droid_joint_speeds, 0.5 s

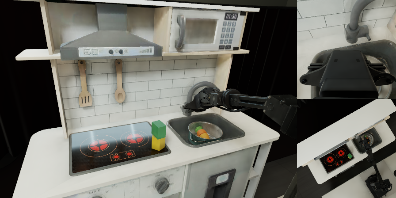R joints -16 -4 24 1 17 -2, 381 -108 71, 78 -21 -59, -27 -96 0, 20. Camera -99 290 356, 84 -39 -39, -41 -91 3

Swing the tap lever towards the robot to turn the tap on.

[0.07, -0.04, 0.00, -0.21, 0.02, 0.25, 0.63]
